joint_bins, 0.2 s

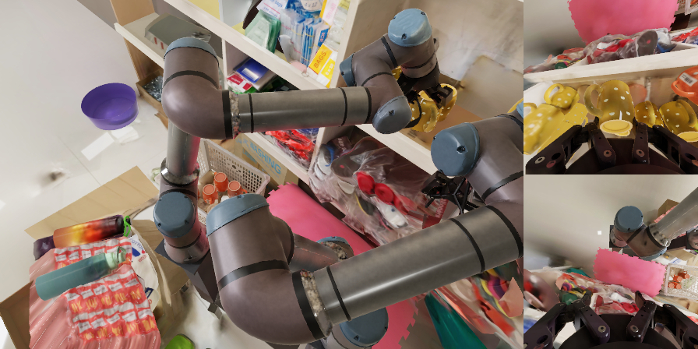R joints 45 -125 105 -70 -90 -45, 253 -344 1077, 0 0 -100, -1 100 0, 88. L joints 36 -75 76 -126 -83 -26, 570 -220 1108, 45 -39 -81, 46 87 -17, 61. Camera -248 -144 1723, 49 28 -82, 49 -87 0

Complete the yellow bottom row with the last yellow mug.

128 128 128 128 128 128 255 133 131 126 117 105 149 60
